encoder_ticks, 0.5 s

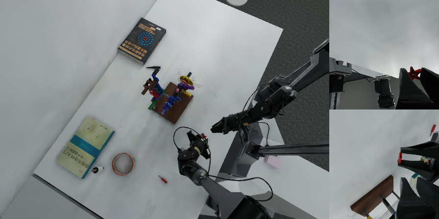R joints 72 85 -43 -58 21 -39, 180 31 122, 48 50 -72, 14 77 63, 19. L joints -14 97 -40 -59 54 -38, 198 82 64, -18 -66 -73, 91 -39 12, 26. Camera 321 237 876, 13 -22 -97, -87 -49 0
2866,3019,1558,1384,2283,1608,19,1884,3157,1598,1377,2665,1611,26

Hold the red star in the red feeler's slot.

2868,3020,1557,1383,2283,1609,19,1912,3139,1626,1301,2692,1429,14
